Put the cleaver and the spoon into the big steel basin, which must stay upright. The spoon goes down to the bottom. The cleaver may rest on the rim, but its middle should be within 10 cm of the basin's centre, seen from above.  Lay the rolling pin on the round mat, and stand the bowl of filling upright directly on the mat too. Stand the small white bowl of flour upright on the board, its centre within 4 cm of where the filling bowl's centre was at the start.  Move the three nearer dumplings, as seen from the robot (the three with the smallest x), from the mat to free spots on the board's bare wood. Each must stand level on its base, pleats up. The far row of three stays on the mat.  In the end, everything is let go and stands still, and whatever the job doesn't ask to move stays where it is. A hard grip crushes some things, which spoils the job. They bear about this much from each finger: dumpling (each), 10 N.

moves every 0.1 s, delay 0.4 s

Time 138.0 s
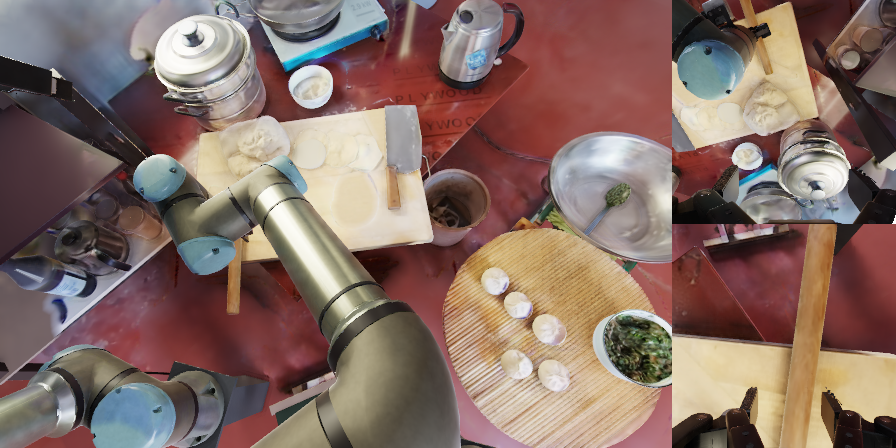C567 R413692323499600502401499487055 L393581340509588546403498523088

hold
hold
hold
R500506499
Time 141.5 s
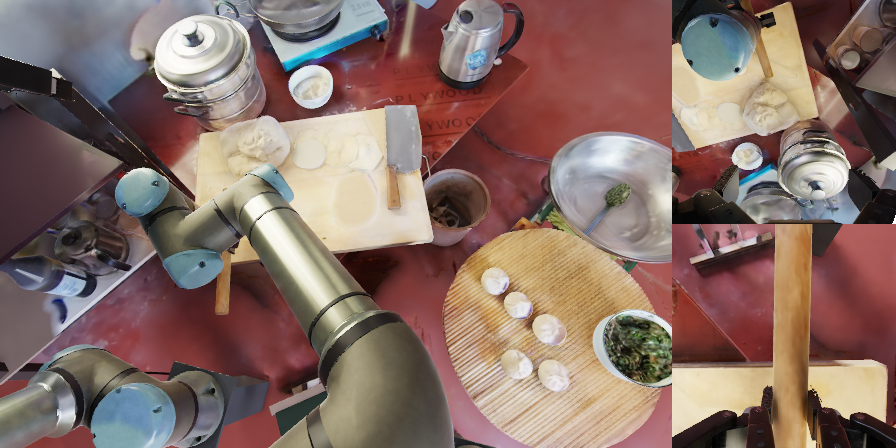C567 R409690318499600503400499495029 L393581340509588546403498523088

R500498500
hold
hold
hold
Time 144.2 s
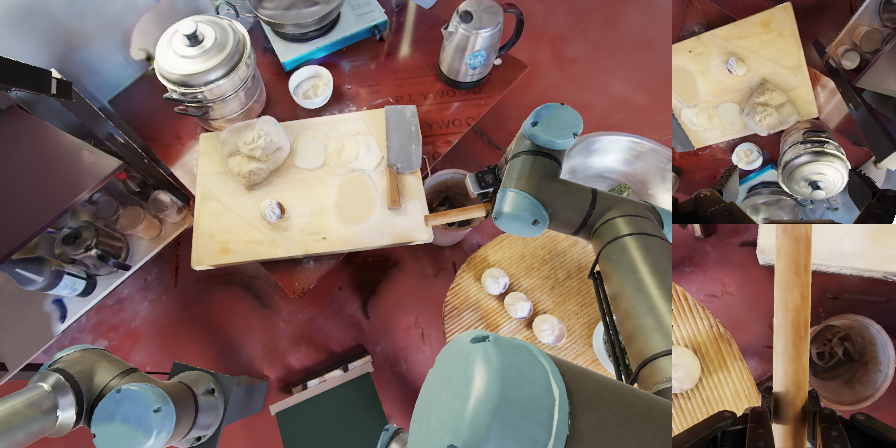C567 R568698335498600503490497599029 L393581340509588546403498523088

R535506464500516501490
R520503478500510500490
R508502491500504500490
R502500498
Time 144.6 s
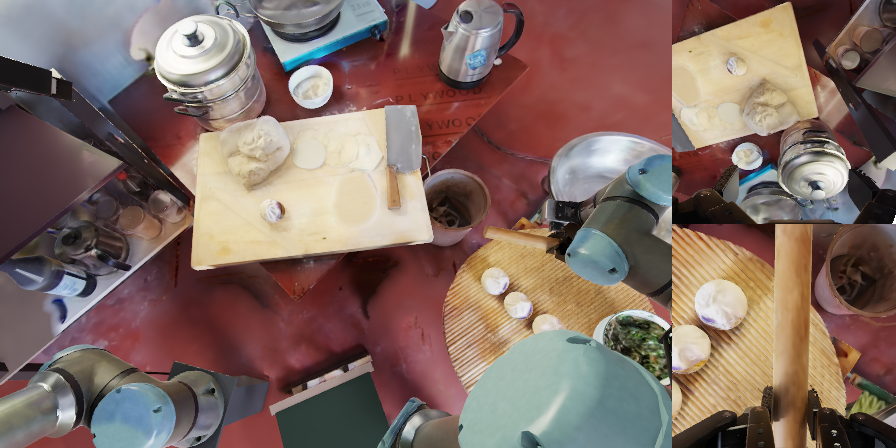C567 R598702314498600504528497596029 L393581340509588546403498523088

hold
hold
hold
hold
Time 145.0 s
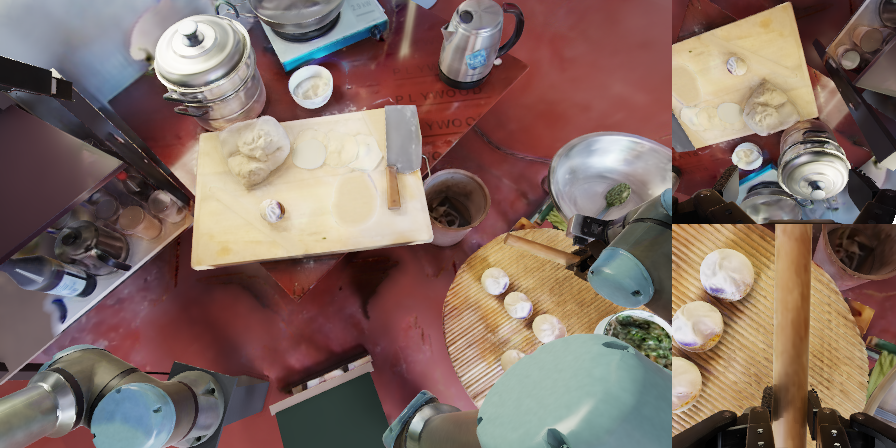C567 R605703306498600504539497592029 L393581340509588546403498523088

R500506500
R500512500
R500517500
R499517500
R499517500
R499517500
R499517500
R499517500
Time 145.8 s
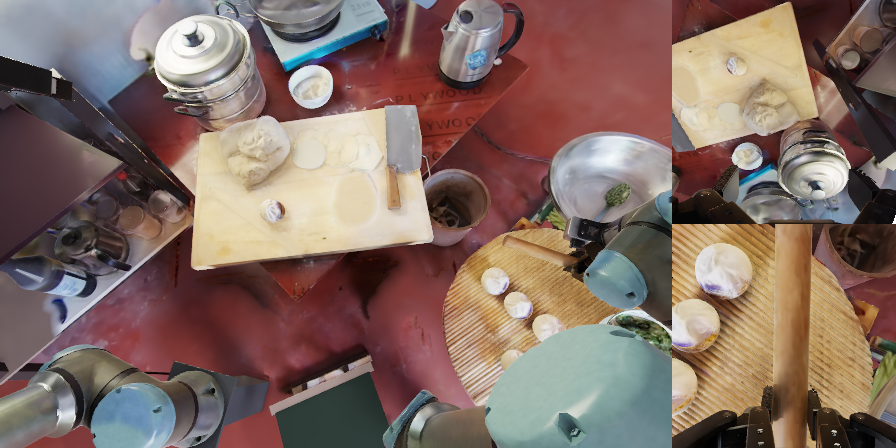C567 R605706306498600504539497592029 L393581340509588546403498523088

R499517500
R499517500
R499517500
R499517499
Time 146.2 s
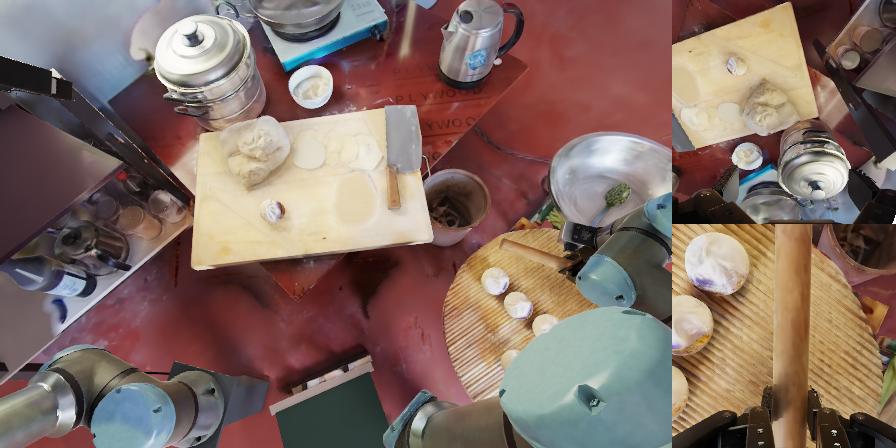C567 R605712306498600504539497592029 L393581340509588546403498523088

R499517499
R499517500
R500511500
R500509500
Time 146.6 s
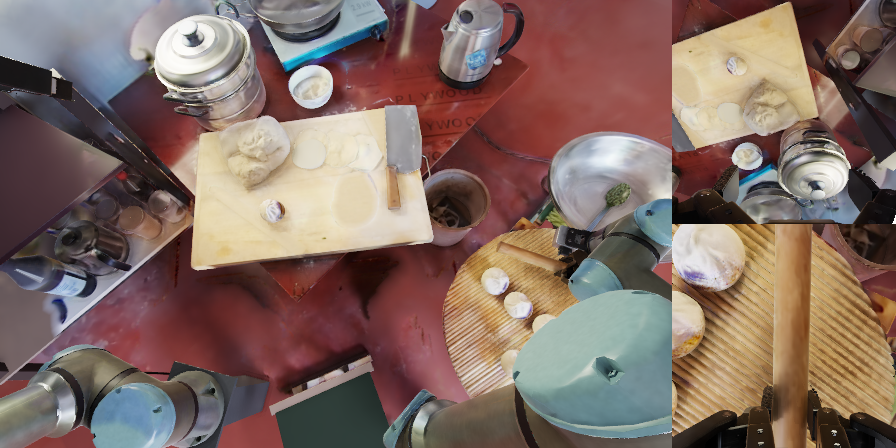C567 R605718306498600504539497592029 L393581340509588546403498523088

R499507500
R499508500
R499506499
R499504499500500500526
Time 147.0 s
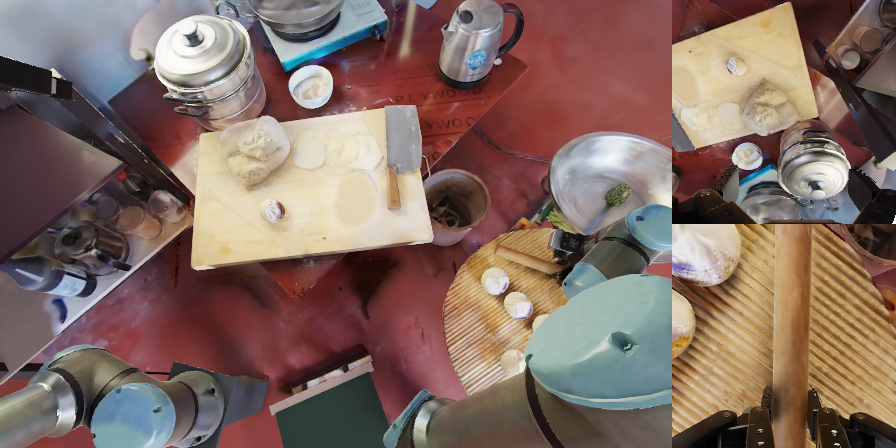C567 R605723306498600504539497592029 L393581340509588546403498523088

R499503500500500500526
R500502500500500500526
R500502500500500500518
R500498500500500500506
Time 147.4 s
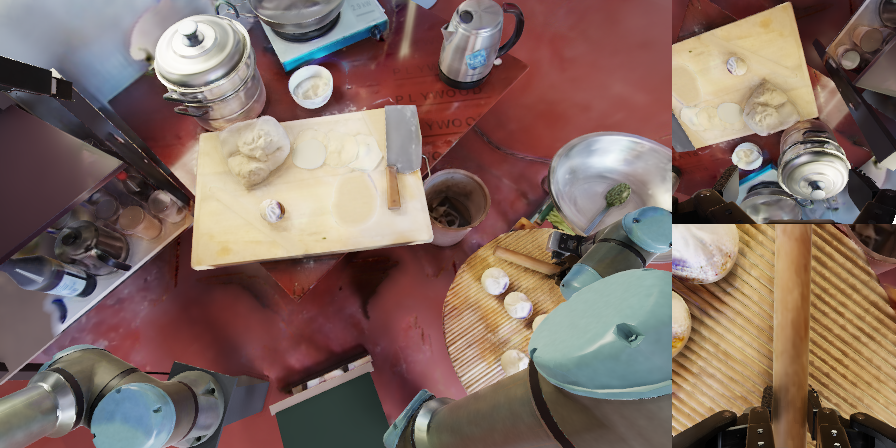C567 R605725306498600504539497592029 L393581340509588546403498523088

R500496500
R499490499
R500486500
R501483500
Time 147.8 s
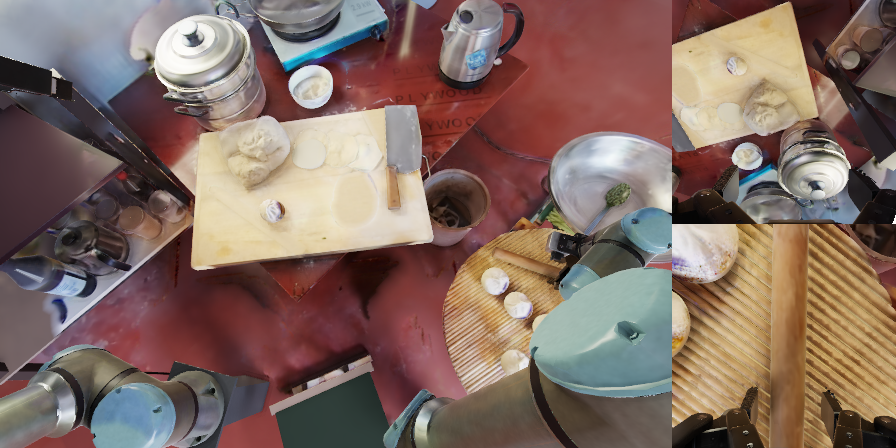C567 R605725306498600504539497592055 L393581340509588546403498523088

R501483500
R501483499500500500525
R501483499500500500525
R501489500500500500522
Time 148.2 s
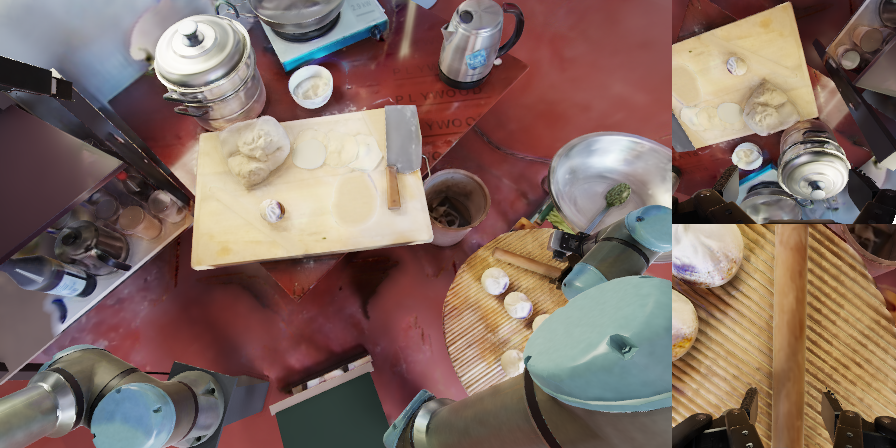C567 R605722306498600504539497592055 L393581340509588546403498523088

R501495500500500500510
hold
hold
hold
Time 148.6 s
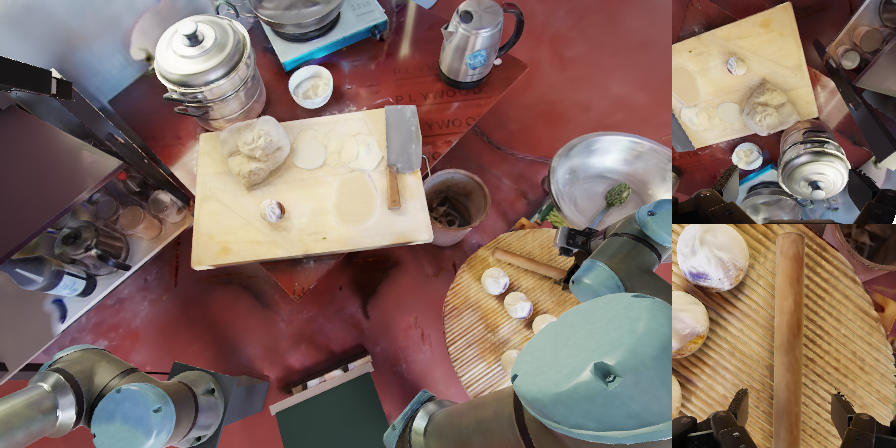C567 R605716306498600504539497592080 L393581340509588546403498523088

R498497494
R492492475500498500500
R482486449500496500500
R471485427501494500500
R460488417501493500500
R451496415501492499500
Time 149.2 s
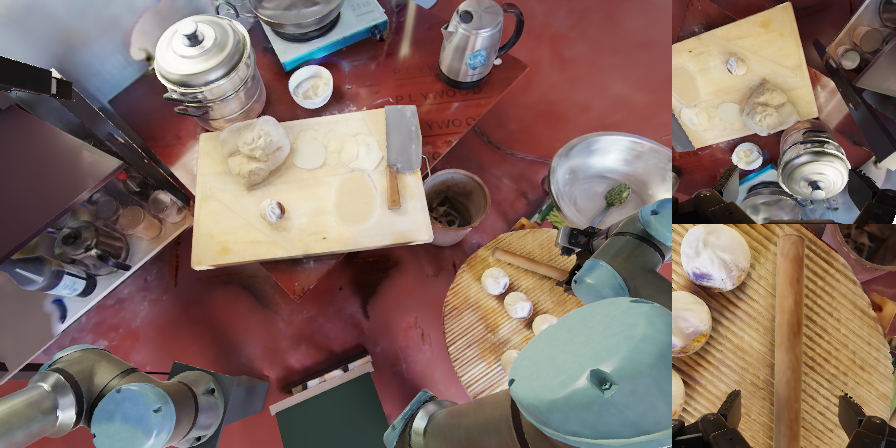C567 R604715303498600504539497592080 L393581340509588546403498523088

R446505422500492499500
R447512434500493499500
R455515452500495500500
R470512470500496500500
